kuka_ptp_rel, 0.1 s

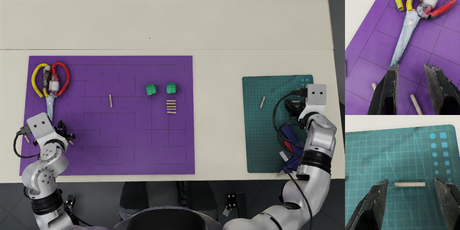R joints -40 -61 19 48 47 37 27, 340 -382 26, 64 -1 -77, -2 -100 0, 49. L joints -9 36 27 -19 -75 73 48, 270 312 44, 61 29 -74, 42 -91 -1, 27. Camera 149 1 864, 18 -2 -98, -1 -100 2

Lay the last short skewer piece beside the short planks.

R: GRIP(49.5)
L: PTP_REL {A1 1.41, A2 1.91, A3 1.18, A4 2.21, A5 0.89, A6 -0.80, A7 -3.27}
L: GRIP(25.9)
